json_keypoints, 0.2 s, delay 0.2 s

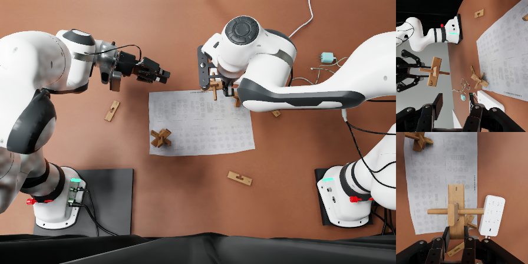R 293 -74 271, 17 0 -99, 98 6 17, 27. L 342 129 229, -17 -93 -33, 11 31 -94, 46. Camera -165 29 1102, 33 -1 -94, -1 -100 1
{"right": {"points": [272.7, -73.9, 388.9, 270.2, -75.5, 266.7, 316.3, -73.0, 274.7]}, "left": {"points": [363.1, 240.7, 268.1, 345.7, 139.6, 197.6, 338.8, 118.9, 259.7]}}

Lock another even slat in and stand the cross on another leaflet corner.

{"right": {"points": [216.0, -97.3, 347.4, 248.2, -111.9, 232.3, 267.1, -108.8, 239.0]}, "left": {"points": [332.2, 254.0, 247.0, 320.8, 172.4, 153.8, 309.6, 137.8, 208.7]}}
